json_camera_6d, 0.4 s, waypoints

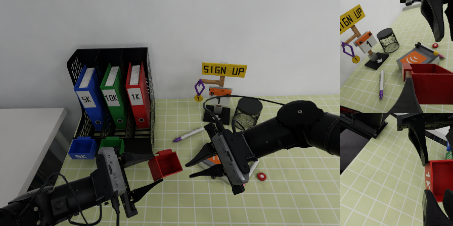R 52 121 415, -80 47 38, -32 -86 39, 17. L -39 129 435, 86 -17 48, 37 86 -35, 50. Camera 591, -5 -67 -74
{"right": {"position": [0.052, 0.121, 0.415], "rotation": [-0.508, -0.185, -0.841, -0.324, -0.864, 0.386], "gripper": 0.017}, "left": {"position": [-0.039, 0.129, 0.435], "rotation": [0.360, -0.479, -0.801, 0.365, 0.862, -0.351], "gripper": 0.050}}

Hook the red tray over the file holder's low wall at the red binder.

{"right": {"position": [0.050, 0.123, 0.413], "rotation": [-0.502, -0.190, -0.844, -0.329, -0.860, 0.390], "gripper": 0.016}, "left": {"position": [-0.035, 0.133, 0.425], "rotation": [0.293, -0.479, -0.827, 0.327, 0.863, -0.384], "gripper": 0.038}}
